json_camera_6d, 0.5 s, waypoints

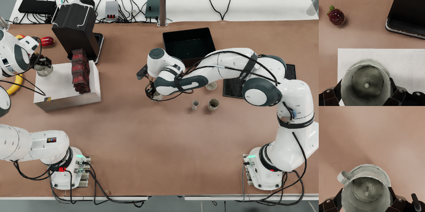R -20 -81 1236, -3 43 90, 62 -70 35, 76. L -655 -217 1177, -1 17 99, 99 -14 3, 76. Camera 1187, -1 -40 -92
{"right": {"position": [-0.020, -0.081, 1.236], "rotation": [-0.781, -0.574, 0.248, 0.625, -0.699, 0.349], "gripper": 0.076}, "left": {"position": [-0.655, -0.217, 1.177], "rotation": [-0.141, -0.977, 0.163, 0.990, -0.138, 0.028], "gripper": 0.076}}

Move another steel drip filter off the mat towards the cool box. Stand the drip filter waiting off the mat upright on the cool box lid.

{"right": {"position": [-0.027, -0.078, 1.252], "rotation": [-0.777, -0.571, 0.265, 0.629, -0.716, 0.303], "gripper": 0.036}, "left": {"position": [-0.671, -0.215, 1.186], "rotation": [-0.147, -0.976, 0.160, 0.989, -0.141, 0.044], "gripper": 0.036}}
